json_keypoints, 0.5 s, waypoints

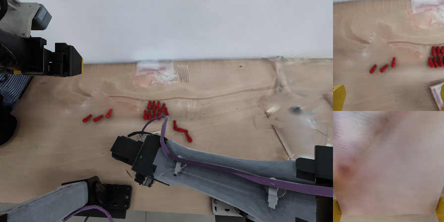R 93 38 30, 2 1 -100, 37 -93 0, 87. L 279 274 300, 46 0 -89, -1 -100 0, 93. Camera 53 2 555, 43 4 -90, 4 -100 -2
{"right": {"points": [91.2, 37.1, 150.0, 73.2, 87.5, 30.0, 113.0, -11.7, 30.0]}, "left": {"points": [223.2, 274.3, 406.0, 278.2, 217.4, 299.5, 279.3, 330.4, 299.7]}}

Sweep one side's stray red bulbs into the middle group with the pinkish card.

{"right": {"points": [87.8, 43.0, 137.5, 71.5, 84.8, 17.2, 106.7, 0.5, 17.8]}, "left": {"points": [223.1, 274.3, 406.0, 278.1, 217.4, 299.6, 279.2, 330.4, 299.7]}}
